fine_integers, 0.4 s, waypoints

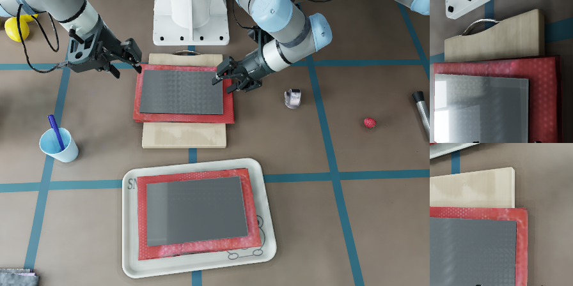R 325 -172 122, 2 35 -94, -5 -94 -35, 65. L 334 86 65, -5 -67 -74, 4 74 -67, 60. Camera 850 2 799, -41 7 -91, 6 100 5
32458,-17153,12249,-27852,751,-209,6515,33371,8580,6501,-910,-29051,11195,6030

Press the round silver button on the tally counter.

32395,-16523,10424,-28266,817,-87,6498,33520,9335,7867,-1000,-29776,9314,1981
